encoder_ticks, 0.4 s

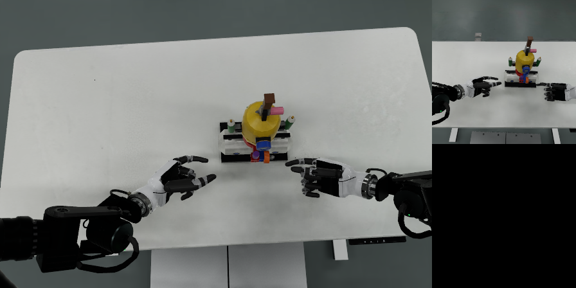R joints 85 -32 -61 82 36 34 22, 371 -144 109, 34 92 21, 41 6 -91, 48, tips -42 118 190, -43 182 204, -49 122 152, -69 128 142, -89 134 133. L joints -73 38 23 -112 -31 26 -25, 360 45 139, 37 -93 4, 71 25 -66, 60, tips 37 84 198, 40 174 210, 44 111 155, 66 115 148, 87 119 142. Camera 158 27 959, 30 0 -95, 0 -100 0
3010,1685,1359,2980,2462,2436,2295,48,-42,118,190,-43,182,204,-49,122,152,-69,128,142,-89,134,133,1223,2486,2306,768,1693,2342,1768,60,37,84,198,40,174,210,44,111,155,66,115,148,87,119,142

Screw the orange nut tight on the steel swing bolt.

3008,1687,1356,2978,2462,2438,2294,53,-42,118,190,-43,182,204,-49,122,151,-69,128,142,-89,134,133,1223,2486,2306,768,1693,2342,1768,63,37,84,198,40,174,210,44,111,155,65,115,148,87,119,142
